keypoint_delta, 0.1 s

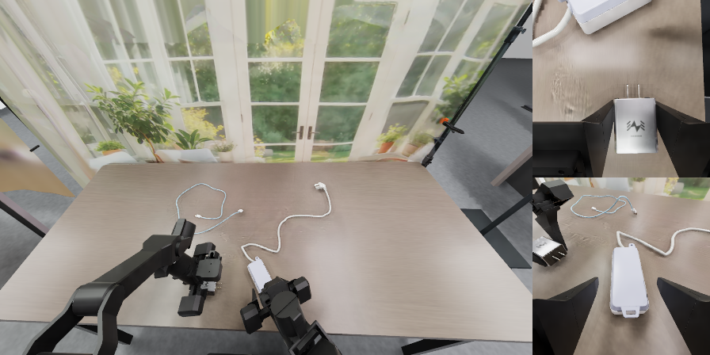R 8 644 215, -38 52 77, 90 0 44, 72. L -155 669 227, 40 92 0, -2 1 -100, 38. Camera 693, 1 70 72, 100 -1 0

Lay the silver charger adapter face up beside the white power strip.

R500500500504500502496500498 L500504500500500511500500489
